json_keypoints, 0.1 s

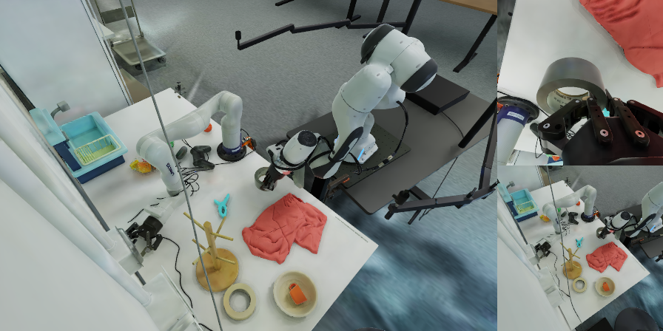R 481 -38 95, 29 -28 -91, 67 75 -2, 20. Camera 912 525 1049, -35 -55 -76, -85 53 0
{"arm": {"points": [446.2, -3.9, 204.3, 467.7, -52.7, 94.9, 494.3, -22.9, 94.1]}}

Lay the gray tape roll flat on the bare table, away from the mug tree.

{"arm": {"points": [452.6, -11.5, 185.9, 482.0, -54.2, 77.1, 496.2, -39.5, 77.2]}}
